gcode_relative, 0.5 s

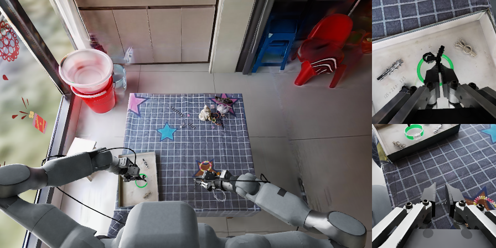R 339 -123 133, 30 64 -71, 91 -42 0, 17. L 361 175 73, -4 -42 -91, -100 9 0, 3. Camera 4 -39 1291, 50 -3 -87, -1 -100 2

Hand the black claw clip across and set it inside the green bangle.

T1 G91 G1 X0.1 Y0.0 Z0.0 A0.0 B0.0 C0.0 S17.5
T2 G91 G1 X-1.6 Y9.9 Z-26.1 A-0.2 B-0.1 C-0.8 S0.0
